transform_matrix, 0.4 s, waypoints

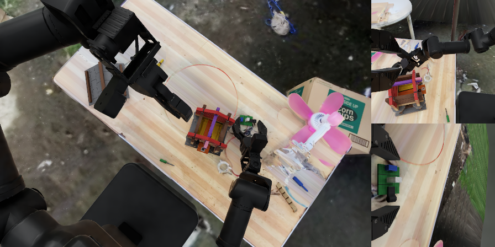R 662 -111 18, 73 44 -52, 50 -87 -4, 86. L 435 72 434, 5 -65 -76, -8 76 -65, 28. Camera 342 -12 985, 14 11 -98, 62 -78 0
right matrix: 0.470 0.500 0.728 0.662 0.231 -0.865 0.445 -0.111 0.852 -0.041 -0.522 0.018; gripper: 0.086
left matrix: -0.995 -0.085 0.053 0.435 -0.099 0.758 -0.645 0.072 0.014 -0.647 -0.762 0.434; gripper: 0.028

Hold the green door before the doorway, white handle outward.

right matrix: 0.468 0.502 0.727 0.667 0.239 -0.864 0.442 -0.110 0.851 -0.033 -0.525 0.015; gripper: 0.083
left matrix: -0.995 -0.082 0.051 0.435 -0.096 0.760 -0.643 0.071 0.014 -0.644 -0.765 0.434
